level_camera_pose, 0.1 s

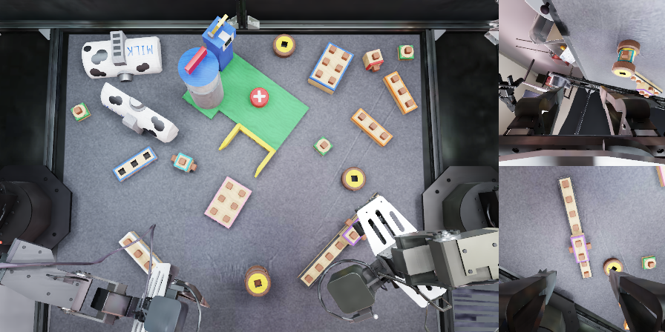R 201 623 -51, -4 100 -1, -55 -1 83, 53. L -84 683 -190, 72 59 -37, 22 31 93, 53. Camera 844, 0 99 12, 100 0 0
R550656237496600499445499583053 L479671203572559463522531593053

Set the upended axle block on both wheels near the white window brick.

R558658241500600500461500592054 L484671200582548468519529594054
